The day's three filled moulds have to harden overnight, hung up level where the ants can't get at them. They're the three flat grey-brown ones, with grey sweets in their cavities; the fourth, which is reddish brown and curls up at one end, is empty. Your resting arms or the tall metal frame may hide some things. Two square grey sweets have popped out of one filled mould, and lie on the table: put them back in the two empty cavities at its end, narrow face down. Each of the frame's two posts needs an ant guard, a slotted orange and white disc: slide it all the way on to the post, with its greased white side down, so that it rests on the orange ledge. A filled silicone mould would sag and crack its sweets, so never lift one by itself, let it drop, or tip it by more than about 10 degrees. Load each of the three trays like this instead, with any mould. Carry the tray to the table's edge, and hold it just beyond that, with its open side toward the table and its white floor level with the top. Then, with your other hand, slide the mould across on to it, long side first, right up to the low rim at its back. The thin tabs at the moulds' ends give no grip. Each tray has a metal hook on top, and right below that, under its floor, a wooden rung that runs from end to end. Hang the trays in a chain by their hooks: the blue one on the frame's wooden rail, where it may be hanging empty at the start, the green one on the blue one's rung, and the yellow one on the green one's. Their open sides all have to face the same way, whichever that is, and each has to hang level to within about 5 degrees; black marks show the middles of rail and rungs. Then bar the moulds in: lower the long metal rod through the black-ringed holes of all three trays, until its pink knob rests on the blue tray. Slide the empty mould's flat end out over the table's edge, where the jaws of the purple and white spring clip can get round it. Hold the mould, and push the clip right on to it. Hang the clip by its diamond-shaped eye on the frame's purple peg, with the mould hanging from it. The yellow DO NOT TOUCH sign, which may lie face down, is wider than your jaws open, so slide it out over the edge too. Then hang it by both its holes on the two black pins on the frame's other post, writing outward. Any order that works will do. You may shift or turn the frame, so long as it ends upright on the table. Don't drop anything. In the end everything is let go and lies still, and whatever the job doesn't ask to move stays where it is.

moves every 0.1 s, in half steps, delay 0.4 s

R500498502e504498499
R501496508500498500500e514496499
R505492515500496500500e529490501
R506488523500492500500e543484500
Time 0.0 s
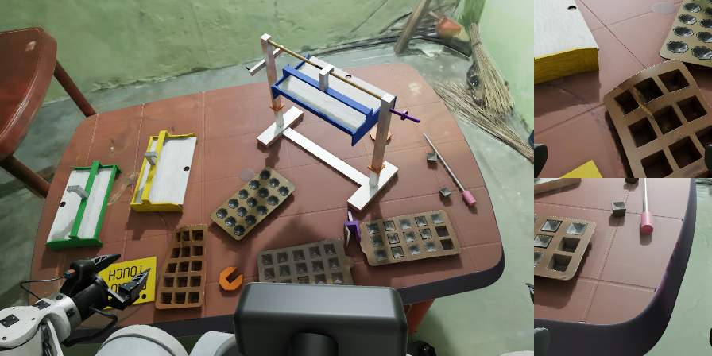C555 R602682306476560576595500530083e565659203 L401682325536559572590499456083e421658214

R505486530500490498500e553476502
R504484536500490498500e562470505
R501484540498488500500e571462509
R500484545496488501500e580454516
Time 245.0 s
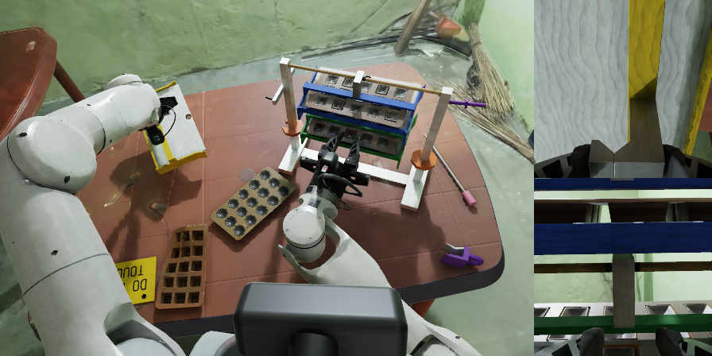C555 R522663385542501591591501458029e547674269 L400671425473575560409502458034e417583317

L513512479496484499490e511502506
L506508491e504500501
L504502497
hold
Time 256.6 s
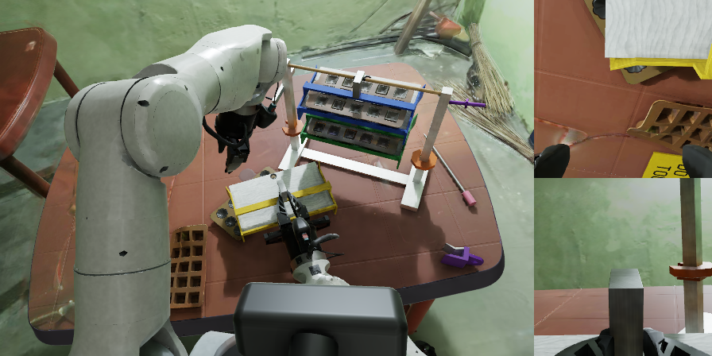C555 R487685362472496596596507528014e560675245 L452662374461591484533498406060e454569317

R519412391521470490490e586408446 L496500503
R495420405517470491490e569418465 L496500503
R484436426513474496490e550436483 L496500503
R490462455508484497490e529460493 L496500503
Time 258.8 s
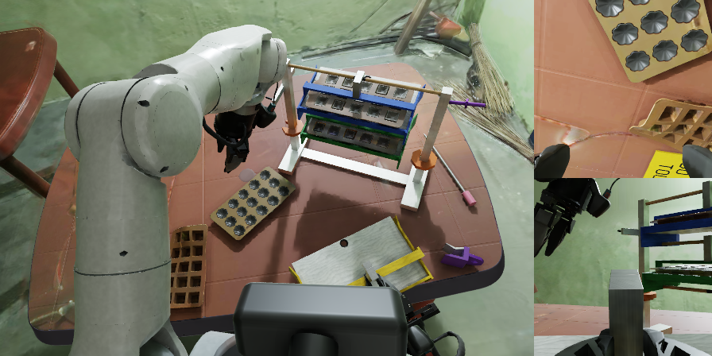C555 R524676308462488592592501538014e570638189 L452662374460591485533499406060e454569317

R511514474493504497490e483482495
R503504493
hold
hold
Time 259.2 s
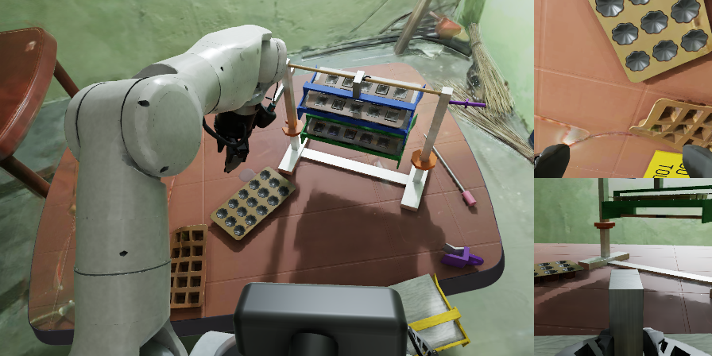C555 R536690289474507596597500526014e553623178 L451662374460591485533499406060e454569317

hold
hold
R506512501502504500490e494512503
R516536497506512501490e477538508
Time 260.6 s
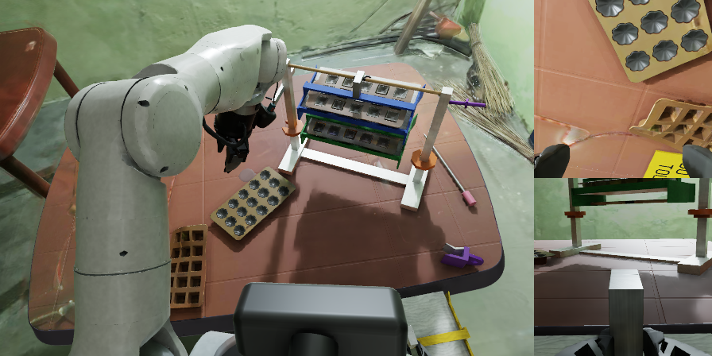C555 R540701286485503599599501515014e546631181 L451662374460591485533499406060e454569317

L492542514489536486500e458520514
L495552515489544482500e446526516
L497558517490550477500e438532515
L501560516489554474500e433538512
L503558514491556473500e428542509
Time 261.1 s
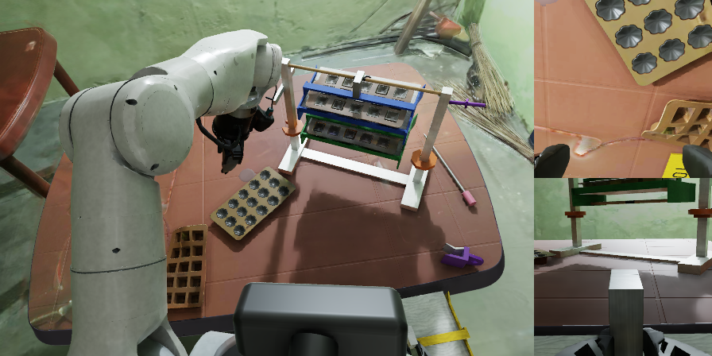C555 R540701286485503599599501515014e546631180 L450666376462592487521495402060e450571318

L504554513493556473500e428544505
L506548509495554472500e431546498
L501540506497548474500e432544494
L498532502498544476500e437540489
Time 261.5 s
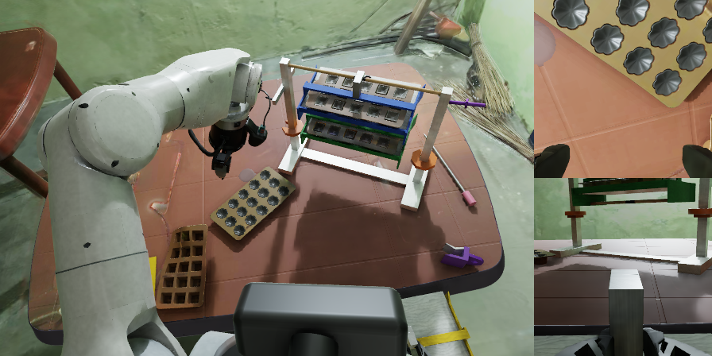C555 R540701286485503599599501515014e546631180 L448677380473596493481488403060e437578321

L496524501500538480500e447534487
L494516499501530484500e457528487
L496510499500522490500e468522490
L498506498501514494500e482514493
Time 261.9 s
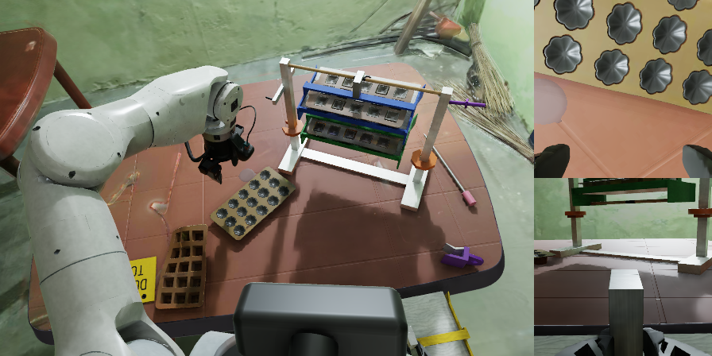C555 R540701286485503599599501515014e546631180 L448686383487599497447491415060e424586321

L502502498499506496500e493504497
hold
hold
hold
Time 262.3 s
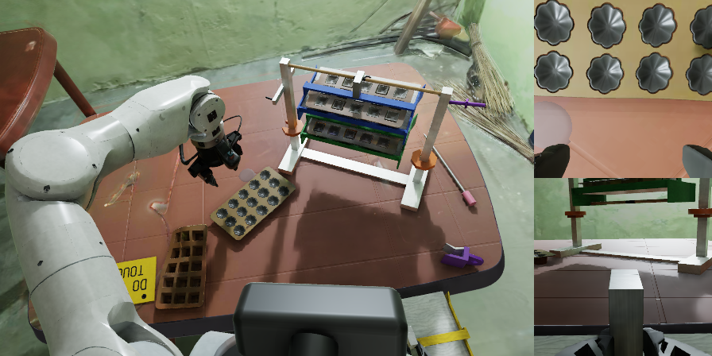C555 R540701286485503599599501515014e546631180 L446690383499600499428499430060e414592318

hold
L502510502500500500523
L500522502500500500523
L498530500500500500513
L498530500
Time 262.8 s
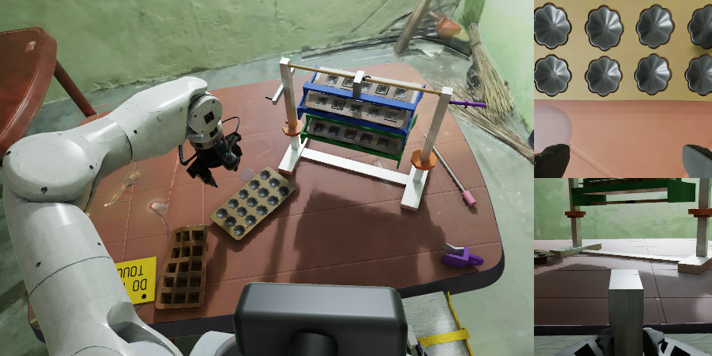C555 R540701286485503599599501515014e546631180 L446690383500600499427500432060e413593318

L498520500
L498518502
L498522502
L498528500
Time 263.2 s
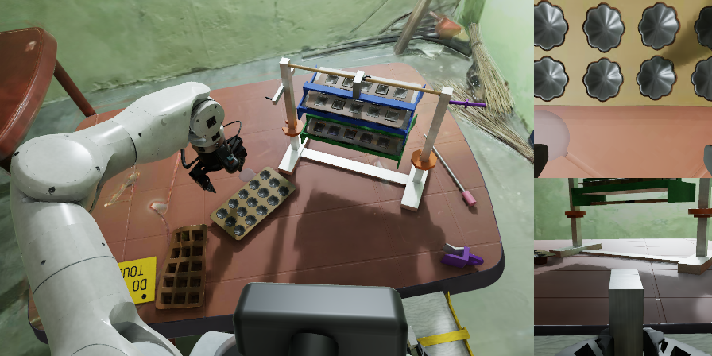C555 R540701286485503599599501515014e546631180 L446694383500600499427500431082e414595319

L498524502
L498520502
L498518502
L498518500
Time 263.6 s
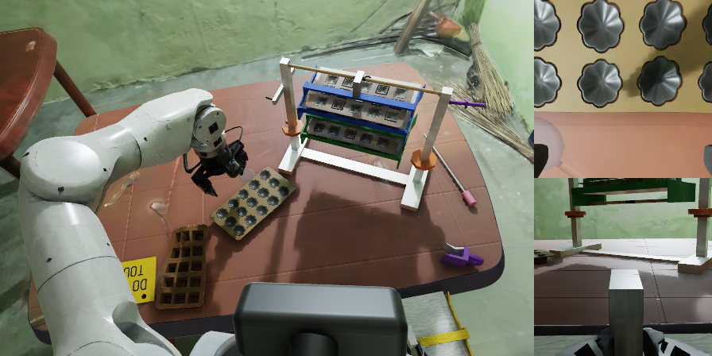C555 R540701286485503599599501515014e546631180 L446699383500600499427500431082e415597320

L500516500
L500512500
L500512502
L498512502
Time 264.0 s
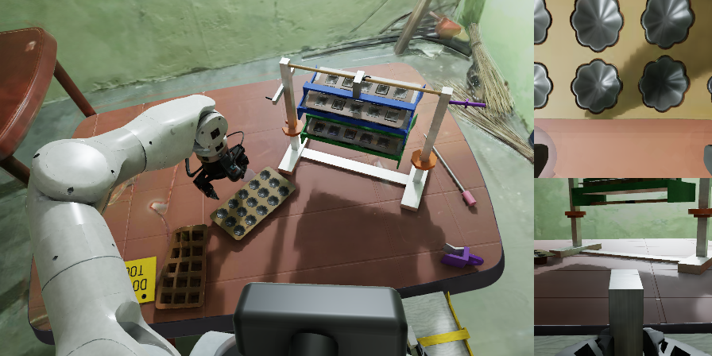C555 R540701286485503599599501515014e546631180 L446703383500600499427499431082e416599320

L498512500
L498510500
L500508502
L500504502
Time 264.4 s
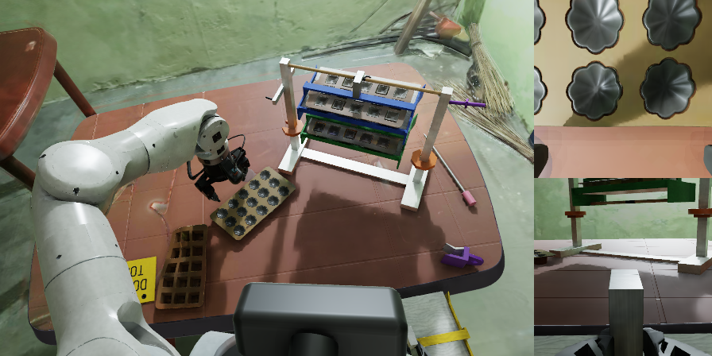C555 R540701286485503599599501515014e546631180 L446706383500600499427499431082e417601321

L500504502
L500506500
L500508500
L500508500
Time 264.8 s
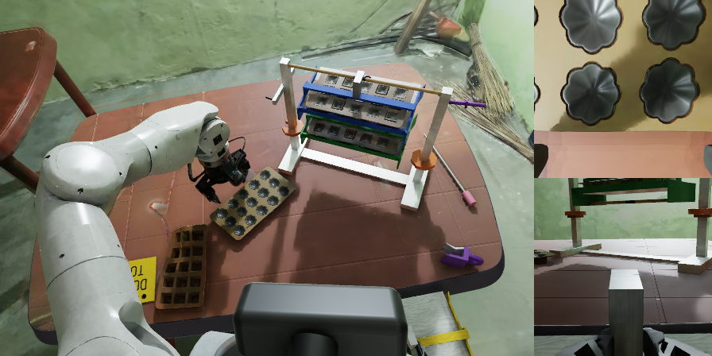C555 R540701286485503599599501515014e546631180 L446707383500600499427499431082e417602321

L498508502
L498508502
L500506500
L500506500
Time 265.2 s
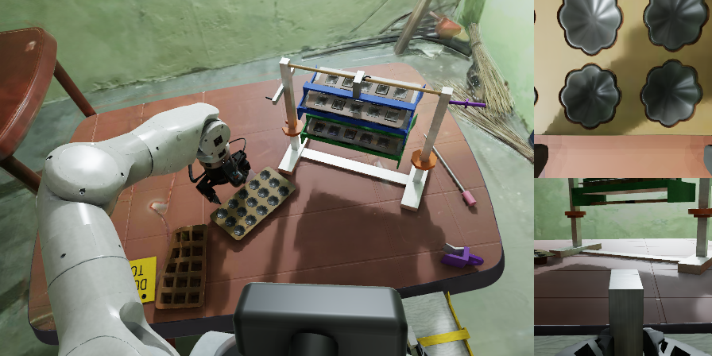C555 R540701286485503599599501515014e546631180 L446708383500600499427499431082e417602321

L500506500
L500508500
L498506502
L498504502
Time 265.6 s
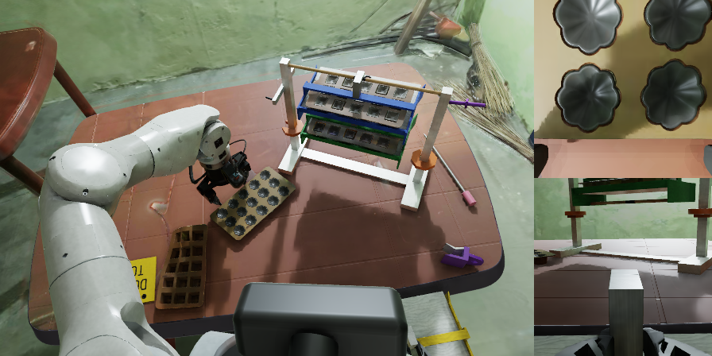C555 R540701286485503599599501515014e546631180 L446710383500600499427499431082e418603322

hold
hold
hold
L506500491500496502500
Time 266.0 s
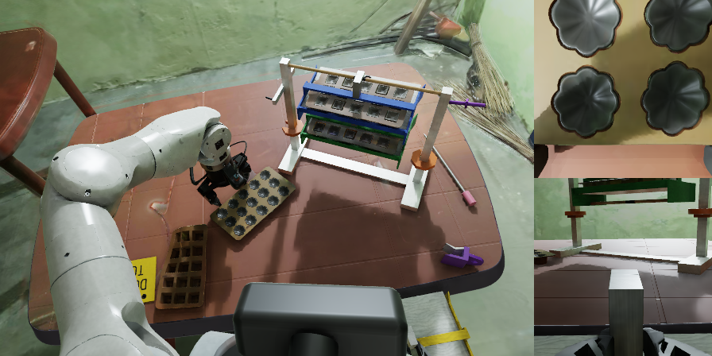C555 R540701286485503599599501515014e546631180 L446711383500600499427499431082e418604322

L513500479500490500500
L517498472500488500500
L516498475500488500500
L519500472500490498500
L513500479500494498500
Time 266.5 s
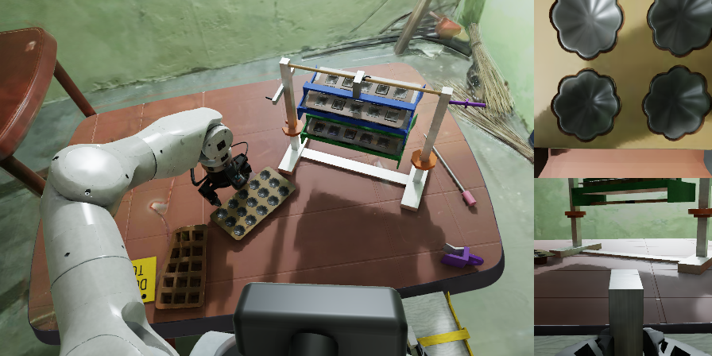C555 R540701286485503599599501515014e546631180 L447711382499600499429499430082e418603322

L514500479498492498500
L518500476498486498500
L521500472498486498500
L521500470498486498500
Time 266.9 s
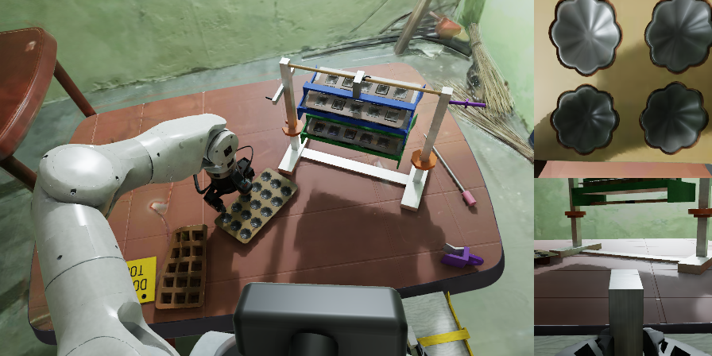C555 R540701286485503599599501515014e546631180 L449711378499600500435500424082e416602321

L523500471500486498500
L523500471500486498500
L525500471498486498500
L524500473498486498500
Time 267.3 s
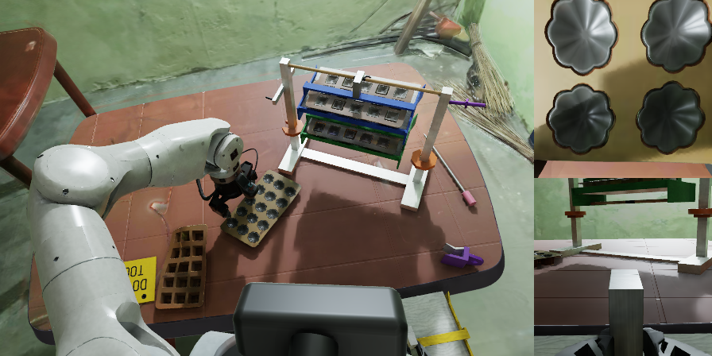C555 R540701286485503599599501515014e546631180 L452711374499600500442499418082e415601320

L524500475500486498500
L526500473500486498500
L529502470498486498500
L526502475498486500500
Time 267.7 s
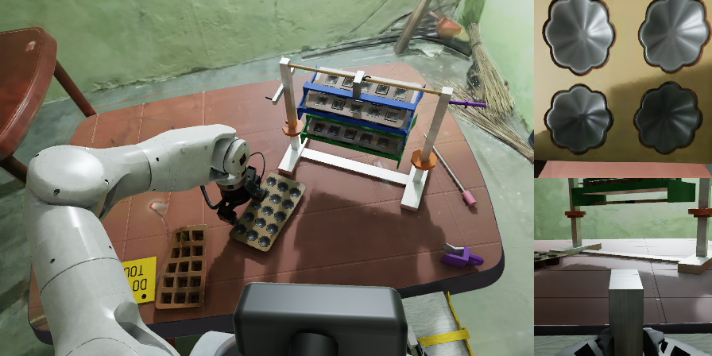C555 R540701286485503599599501515014e546631180 L456711369499600500452499413082e414601319

L528502477498488498500
L530502476498488498500
L530500476500486498500
L530500476500486498500
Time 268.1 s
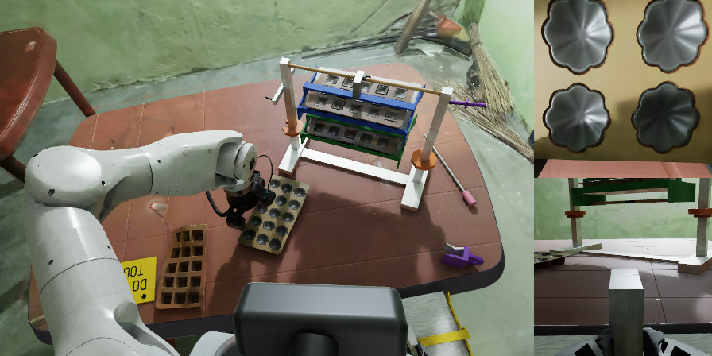C555 R540701286485503599599501515014e546631180 L460711365499600500462500408082e414601319

L529500479498486498500
L529502480498486498500
L533502480498488500500
L533502478498488500500
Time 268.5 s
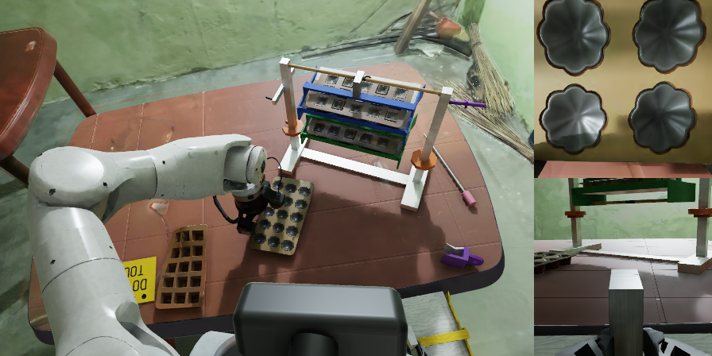C555 R540701286485503599599501515014e546631180 L465711362499600500472500404082e414602320

L533500478500488498500
L529500482500486498500
L531500482498486498500
L530500484498488498500
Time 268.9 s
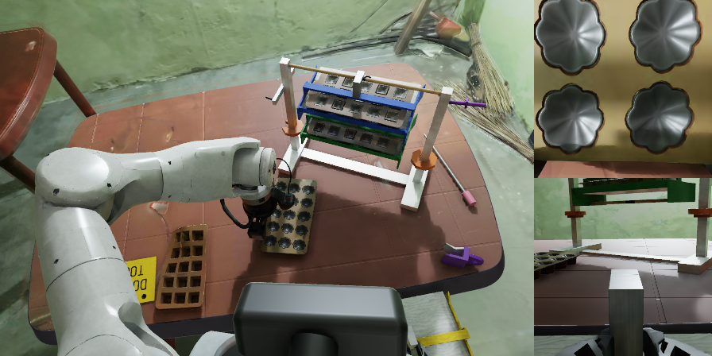C555 R540701286485503599599501515014e546631180 L469711359499600500482500402082e416604321

L523500490500494498500e516494507
L519500491500494500500e518488507
L523500490500492500500
L523500490500492498500
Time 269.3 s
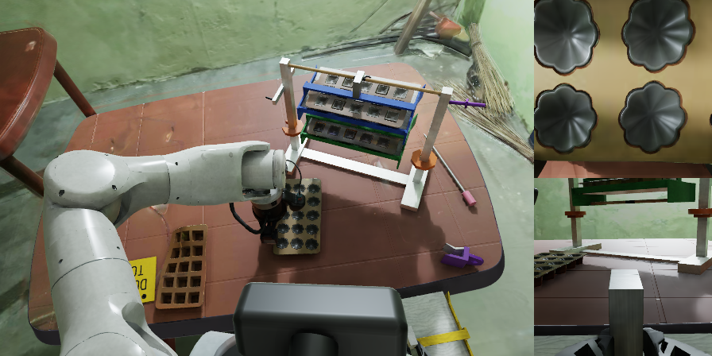C555 R540701286485503599599501515014e546631180 L475711356499600500493500400082e417606321

L521500492498492498500
L521500490498494498500e520490507
L519500492500494498500e520484509
L515498495500496500500
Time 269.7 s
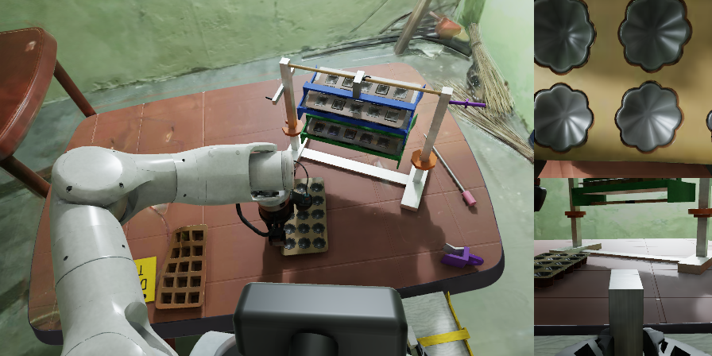C555 R540701286485503599599501515014e546631180 L478711355499600500499500400082e420606322

L509498496
L512500498
L512500500e520478507
L514500499e526472508
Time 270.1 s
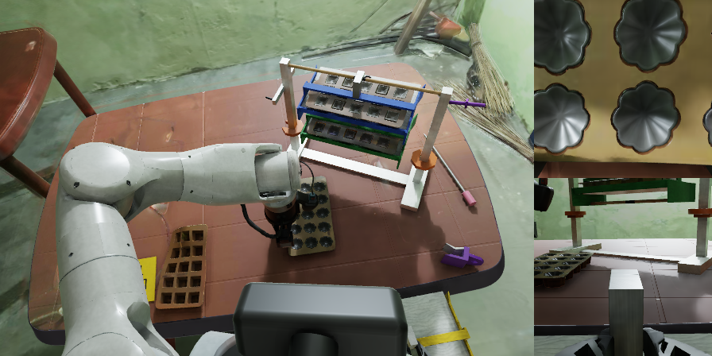C555 R540701286485503599599501515014e546631180 L481711353500600499505499400082e422605323

L512498500
L508498501
L511498502
L513498502e523476504
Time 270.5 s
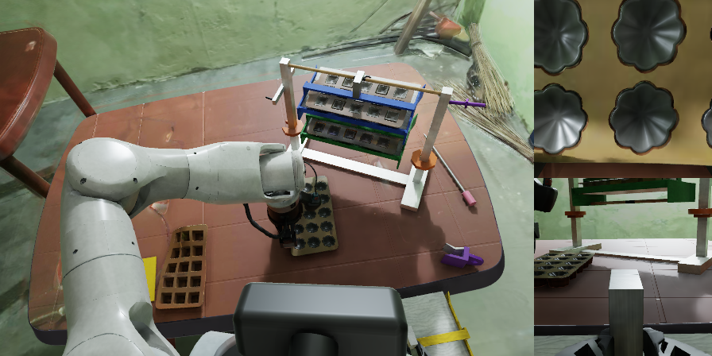C555 R540701286485503599599501515014e546631180 L483711353499600499506499400082e425604324

L512498500e527470505
L512498500
L506498501
L509498503
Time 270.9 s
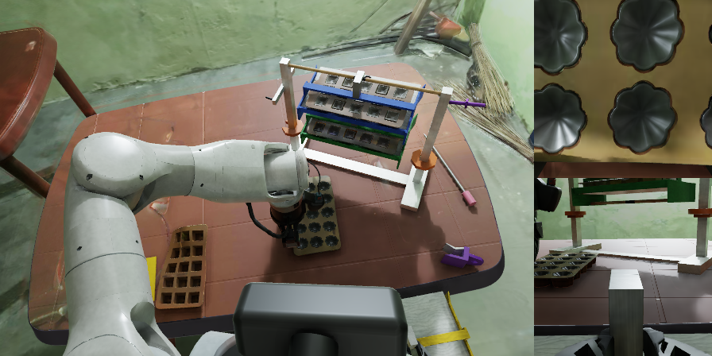C555 R540701286485503599599501515014e546631180 L484711353499600499506499400082e428602325

L511498502e525478502
L512498500e529474503
L508498501
hold
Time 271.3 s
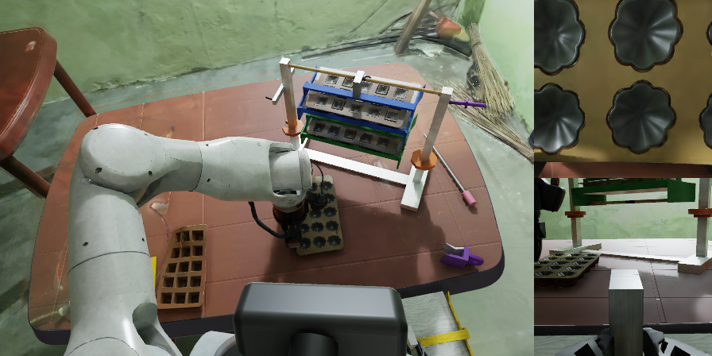C555 R540701286485503599599501515014e546631180 L486711353499600499505499400082e432598326

hold
hold
L496498501
L490498502
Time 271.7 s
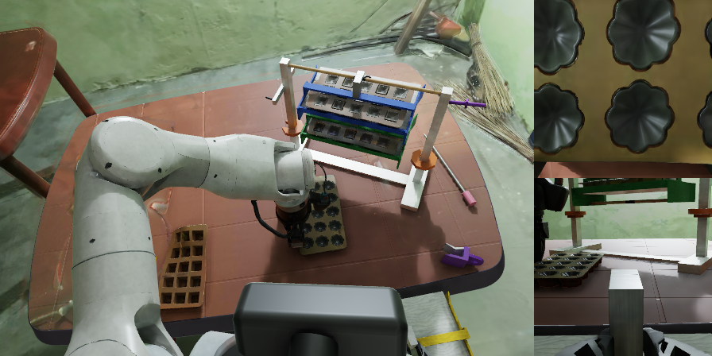C555 R540701286485503599599501515014e546631180 L487711353499600499505499400082e435596326

L490500512502498500500
L492500524504498499500
L495498529e522482500
L495500527502502502500e527480501
L496496525
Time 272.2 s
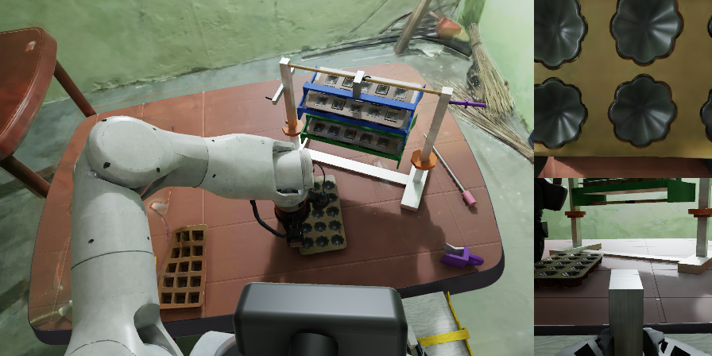C555 R540701286485503599599501515014e546631180 L487711354500600500505500400082e435595326

L496500521502500500500
L496498525504500499500
L495500527
L497500527502502502500
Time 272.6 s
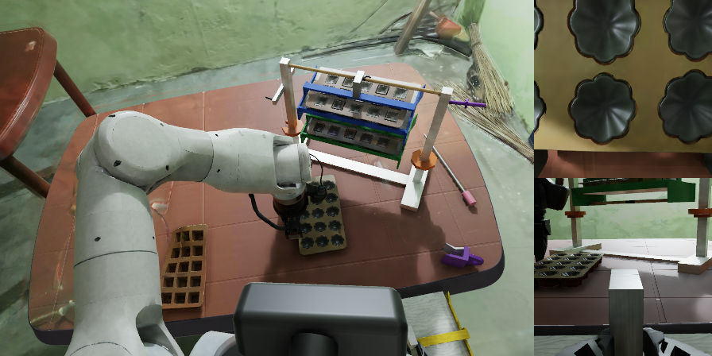C555 R540701286485503599599501515014e546631180 L486711359500600502505502400082e438593326

L498500521e514496501
L508502509
L517500503
L523500502500508500500
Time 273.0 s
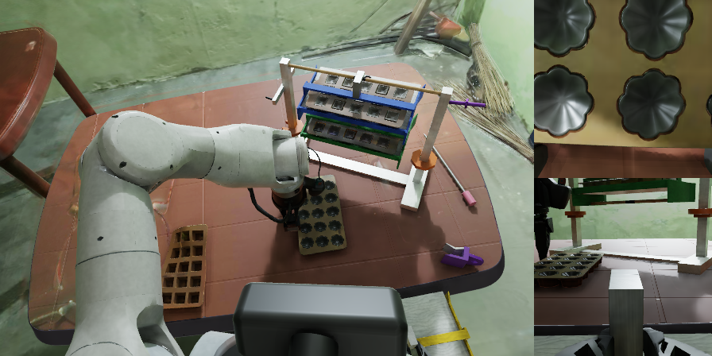C555 R540701286485503599599501515014e546631180 L485710365500600505504505400082e439593326

L525502506500516500500
L528502507500520498500
L529502505500520498500
L525502504498520500500
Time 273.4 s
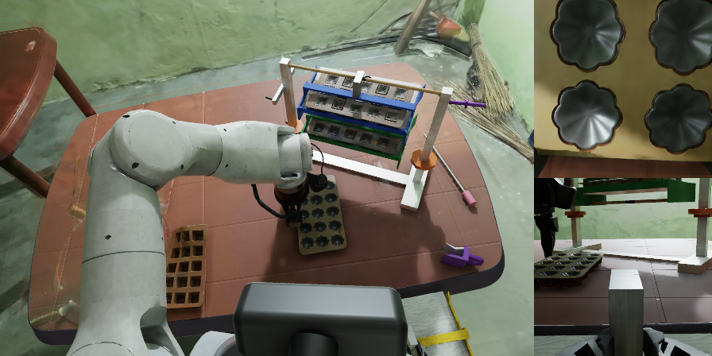C555 R540701286485503599599501515014e546631180 L487710367499600506503506400082e443593326

L531502502498522498500
L500500500500500500500
L500500500500500500500
L493500497
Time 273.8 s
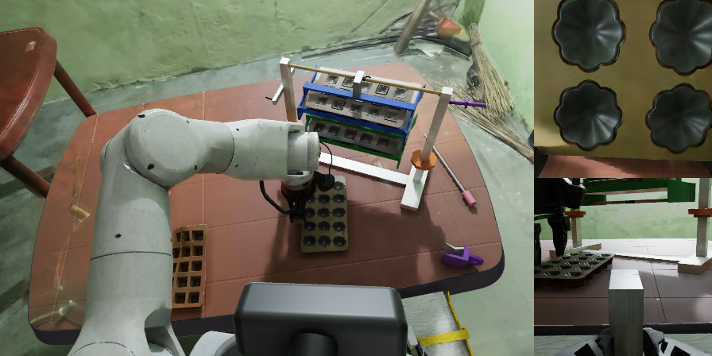C555 R540701286485503599599501515014e546631180 L492710369500600506489506401082e447593327

L500498500
hold
hold
hold
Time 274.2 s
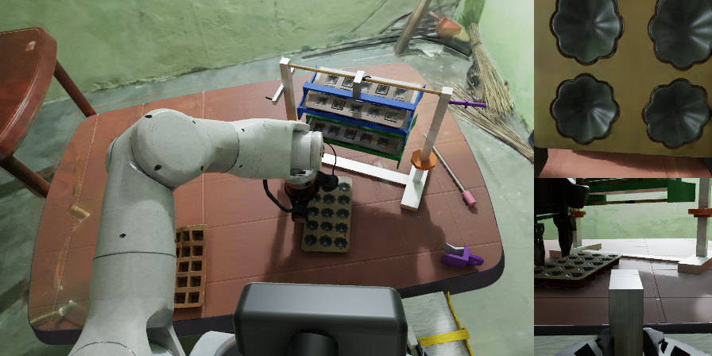C555 R540701286485503599599501515014e546631180 L494710370501600506485506401082e449593327

L510500500498508500500
L521500502496518501500
L527500503496520501500
L531502501496520499500
L532502498498522498500
L532504496498522498500
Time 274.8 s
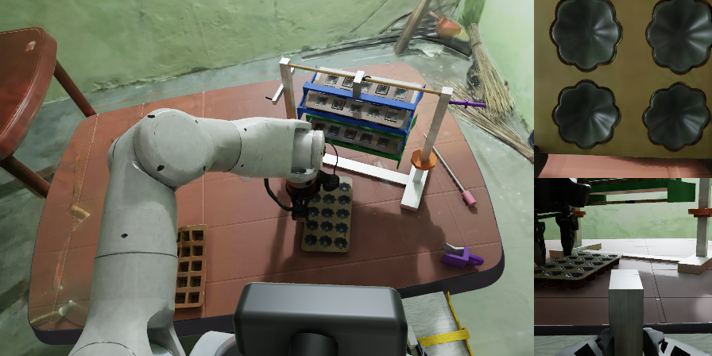C555 R540701286485503599599501515014e546631180 L495710370500600505480505402082e450593327

L532504496498522500500
L522502500500516500500
L527504493500518498500
L529504491498520498500
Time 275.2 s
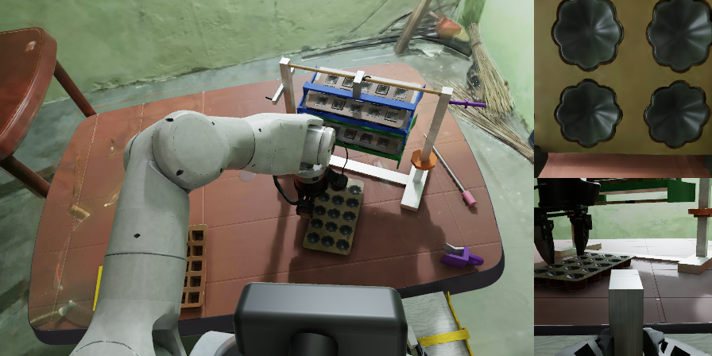C555 R540701286485503599599501515014e546631180 L500709371501600504465504406082e455594326

L534504488498522500500
L526506489498518500500
L525504491498518498500
L528506489498520498500
